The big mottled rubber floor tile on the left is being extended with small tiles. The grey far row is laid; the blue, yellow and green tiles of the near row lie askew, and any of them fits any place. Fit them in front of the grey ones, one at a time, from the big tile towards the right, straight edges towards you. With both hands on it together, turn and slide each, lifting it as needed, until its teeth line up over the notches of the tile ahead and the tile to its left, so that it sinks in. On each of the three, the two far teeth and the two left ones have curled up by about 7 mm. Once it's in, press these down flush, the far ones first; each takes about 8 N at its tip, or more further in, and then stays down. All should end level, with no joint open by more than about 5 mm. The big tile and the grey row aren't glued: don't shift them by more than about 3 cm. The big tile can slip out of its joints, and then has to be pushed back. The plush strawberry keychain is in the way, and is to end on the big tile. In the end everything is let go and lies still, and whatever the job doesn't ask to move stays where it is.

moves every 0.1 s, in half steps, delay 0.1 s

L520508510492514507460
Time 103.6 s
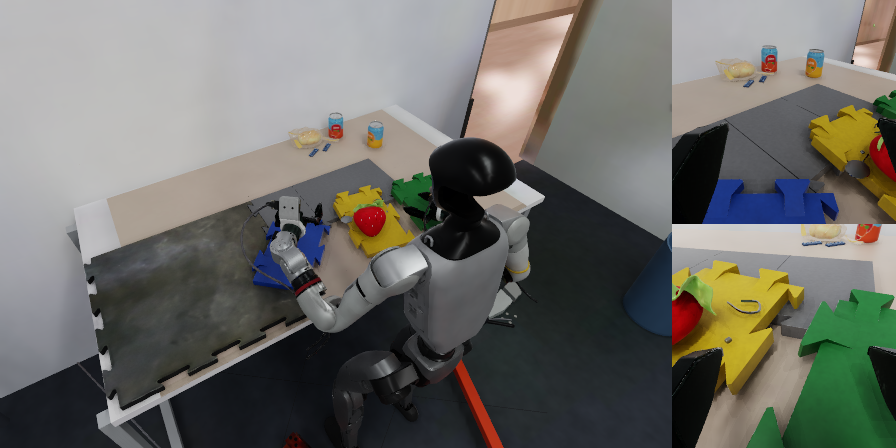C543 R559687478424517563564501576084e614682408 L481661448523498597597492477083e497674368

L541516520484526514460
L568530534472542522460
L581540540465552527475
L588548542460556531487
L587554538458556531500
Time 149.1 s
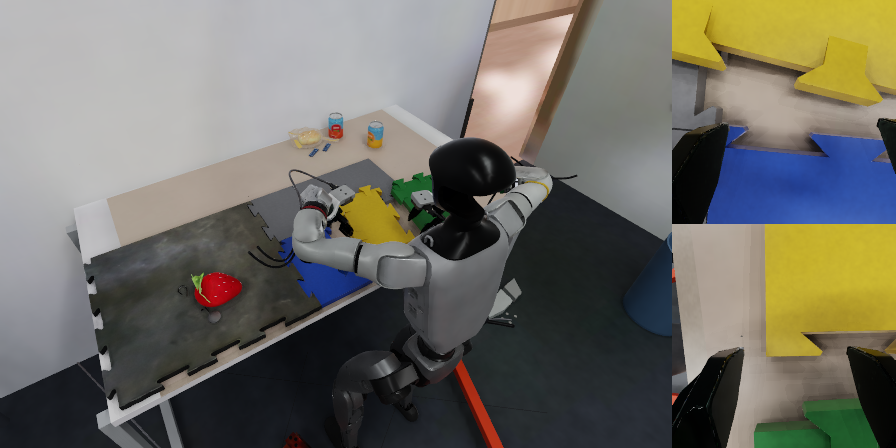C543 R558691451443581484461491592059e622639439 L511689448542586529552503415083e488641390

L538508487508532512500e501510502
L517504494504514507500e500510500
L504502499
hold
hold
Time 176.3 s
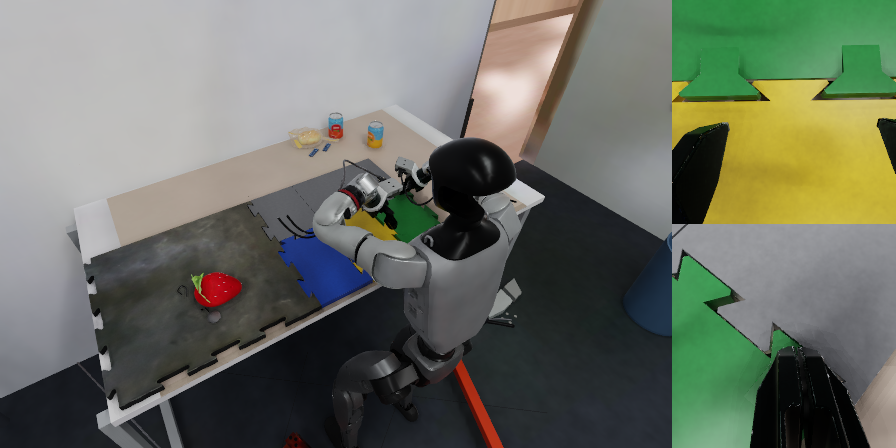C543 R551698499438575521531499595002e597652449 L538686454543587525553498415083e498642405

R519518487492502490500
R499470503504498499500
R521444495
R537422492
R525440487
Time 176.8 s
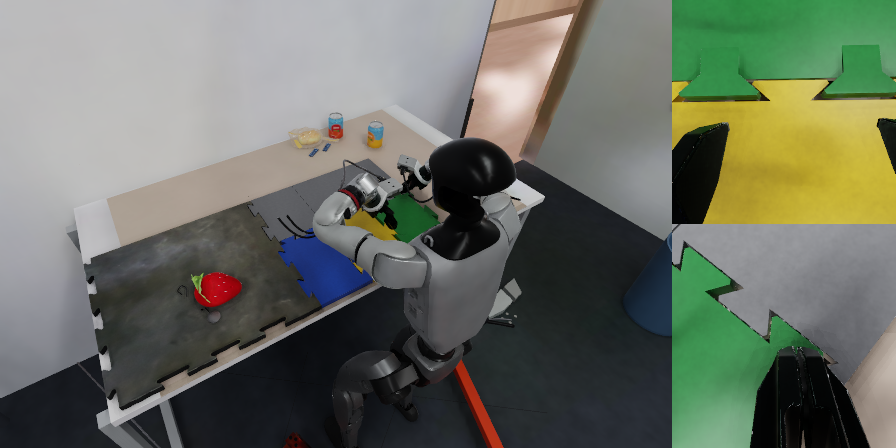C543 R555693499440577522532498595002e599650449 L538686454543587525553498415083e498642405

R506480485
R497502491
hold
hold
hold
hold
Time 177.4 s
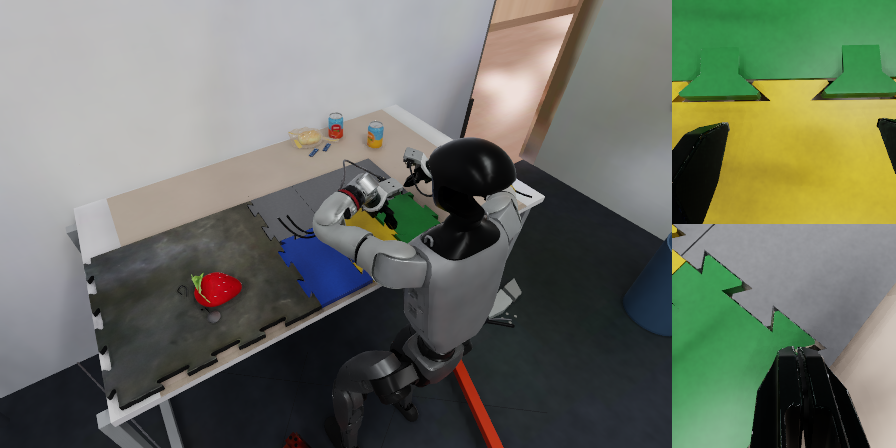C543 R556688498439576522531498595002e604647448 L538686454543587525553498415083e498643405

hold
hold
R521488495500500500540 L520532516489502493500
R542476492500500500540 L543566532481502487500
R556468490500500500540 L529566530484500491500
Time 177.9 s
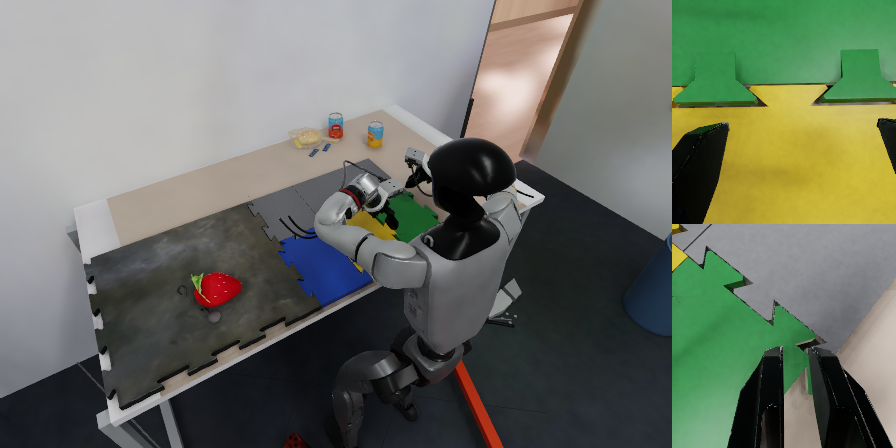C543 R559687497440577522532498595024e606647448 L542689455546586522551494415083e500643406

R551468487499498503540 L499544517495496497500
R554474486499498503537 L485532501496496501500
R554476486501498502521 L492534490494498502500
R557478487501498502507 L488542479485496505500
R555480488 L483556462477492506500
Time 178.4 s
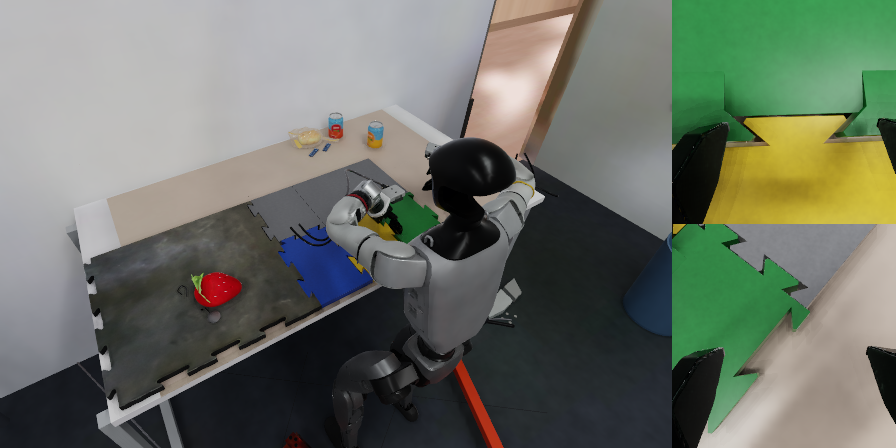C543 R573682495440577522532498595082e616642443 L544697458550585519551488415083e506648410

R557482489 L483550462477492506500
R560484490 L488540464480494505500
R548486492 L481540475499494517500
R539486495 L475540483519494530500
R523490499 L475538481513494525500
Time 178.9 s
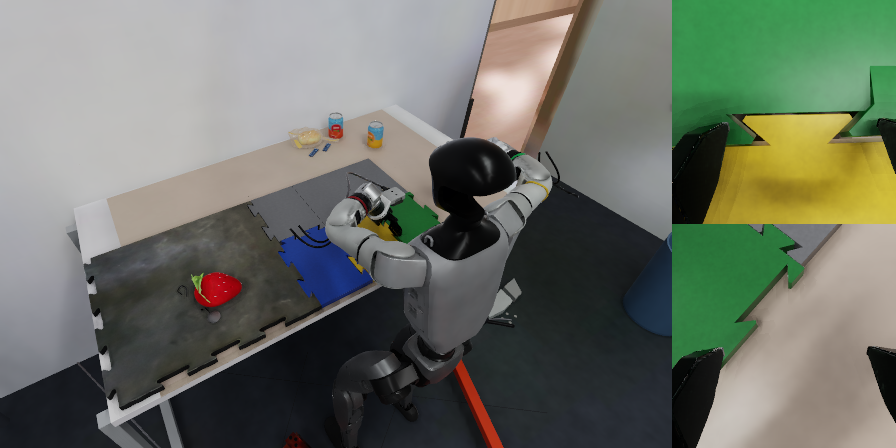C543 R585679492440577520531499595083e622639438 L544698458547585522552493415083e505649409

R513494502 L477536482502494518500
R506498504 L494504494497500505500
R506500504 L504478505499504498500
R506500504 L484416491
R505500503 L467358477
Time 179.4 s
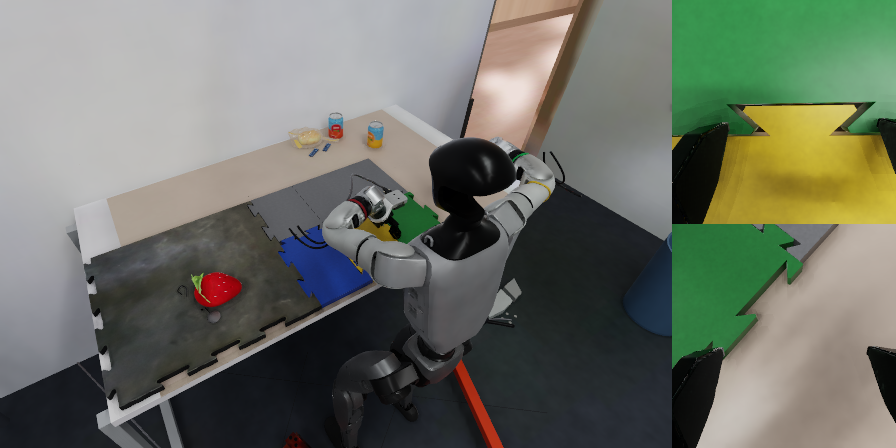C543 R587678492439576520530499595083e623638438 L542696458541587527553501415083e503648407

R505500503 L475382477
L502446480496502495500
L509490490
L504494499
L504494501
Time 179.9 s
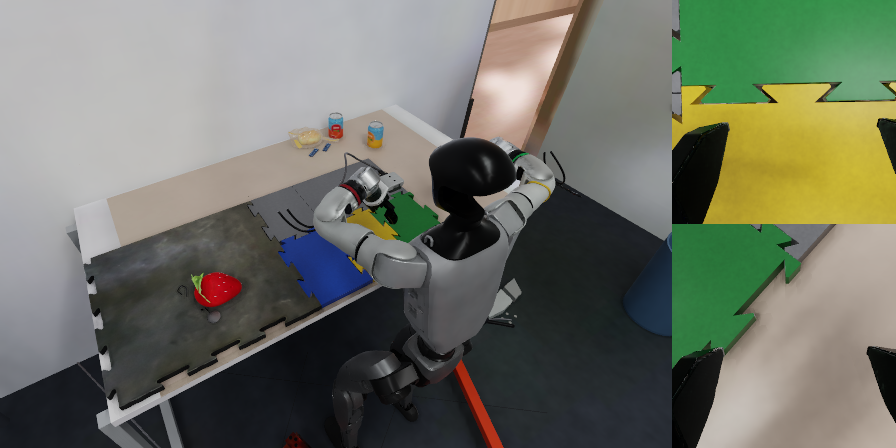C543 R587678492439576521531499595083e623638438 L538682455542587527553501415083e499640406

L504494501
L503494501
hold
hold
hold
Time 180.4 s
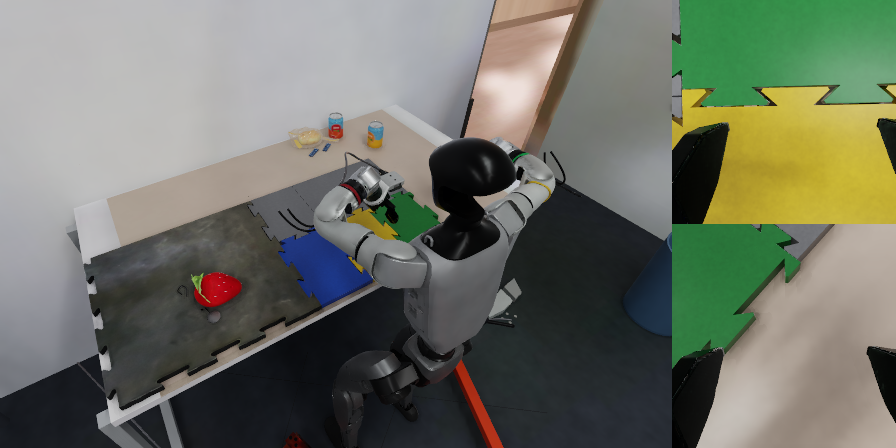C543 R587678492439576521531499595083e623638437 L539681455543586527552501415083e499639406

hold
hold
hold
hold
hold
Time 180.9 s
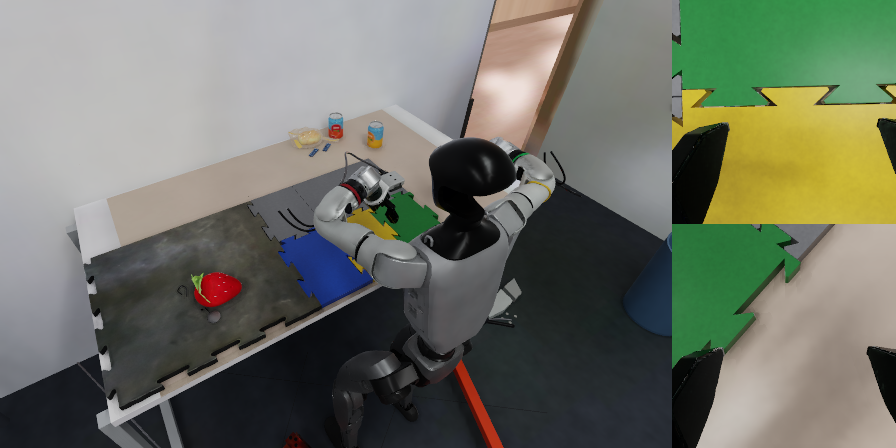C543 R587678492439576521531499595083e623638437 L539681455543586527552500415083e499639406

hold
hold
hold
hold
hold
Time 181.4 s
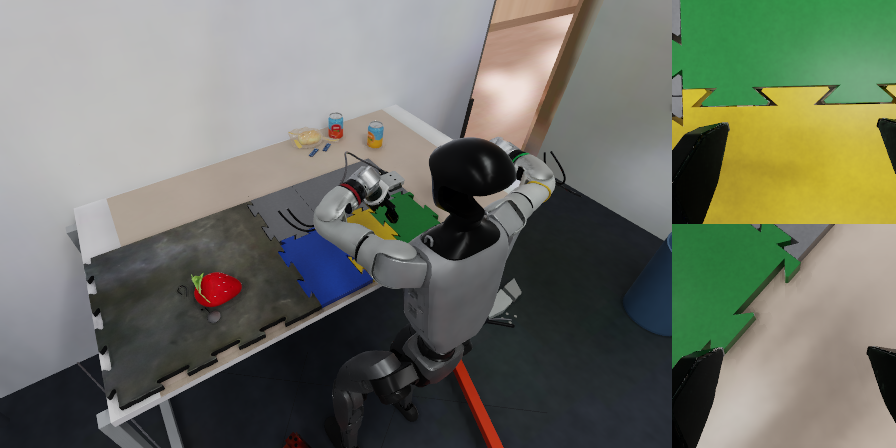C543 R587678492439576521531499595083e623638437 L539681455543586527552500415083e499639406

done
